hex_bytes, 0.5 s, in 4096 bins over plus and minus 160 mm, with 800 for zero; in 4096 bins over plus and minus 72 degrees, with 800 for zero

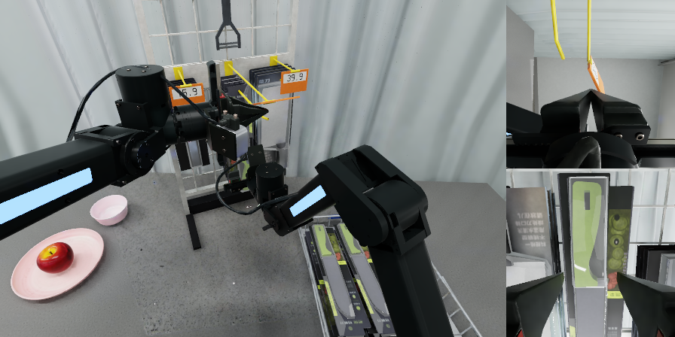R -26 448 601, -35 11 93, -94 0 -35, 61. L 12 193 417, 93 2 36, 1 -100 2, 0. Camera 709, -1 60 80, 100 1 0

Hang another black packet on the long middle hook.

7EF80A7EC8027F180438B800800800800800800FFF
